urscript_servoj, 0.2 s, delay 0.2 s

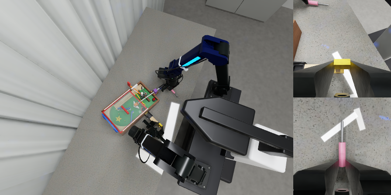R joints 7 118 55 -33 -3 37, 271 -189 20, -15 9 -99, 49 87 1, 13. L joints -10 122 61 -44 42 -72, 253 86 80, -31 -62 -71, -92 39 7, 25. Camera 303 190 962, 11 -26 -96, -92 -39 0
servoj([0.1256, 2.0626, 0.9624, -0.5685, -0.0554, 0.6469]) # right
rq_move(217) # right
servoj([-0.1780, 2.1228, 1.0645, -0.7695, 0.7314, -1.2598]) # left
rq_move(178) # left

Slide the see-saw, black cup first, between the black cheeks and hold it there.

rq_move(255) # right
servoj([-0.1875, 2.1636, 1.1300, -0.7878, 0.7270, -1.2772]) # left
rq_move(255) # left
